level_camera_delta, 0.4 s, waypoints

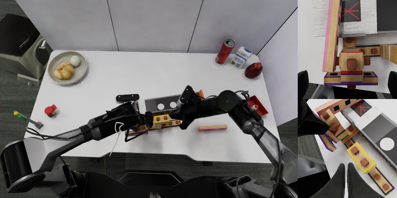R 85 650 233, -68 73 9, 42 29 86, 0. L -67 682 217, -2 97 24, 100 -1 10, 94. Camera 859, -1 91 42, 100 1 0

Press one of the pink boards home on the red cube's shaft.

R516492498502507496500 L500527509502499501501
